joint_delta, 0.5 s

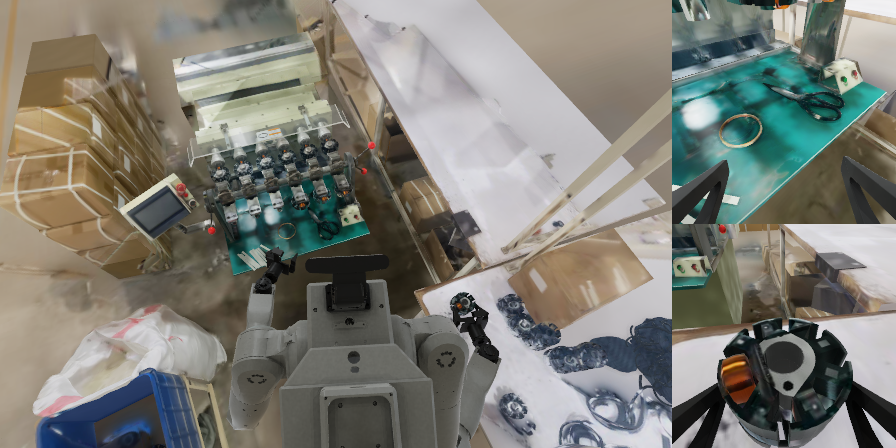R joints 46 -1 -41 104 -16 7 44, 211 -510 132, 94 8 -34, 8 -100 1, 89. L joints -21 16 0 -104 8 11 21, 499 221 146, 85 -40 -34, -42 -91 1, 88. Camera -122 39 1563, 47 -3 -88, -6 -100 0

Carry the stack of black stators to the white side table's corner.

R543537452541477498548501 L500500500500500500500502
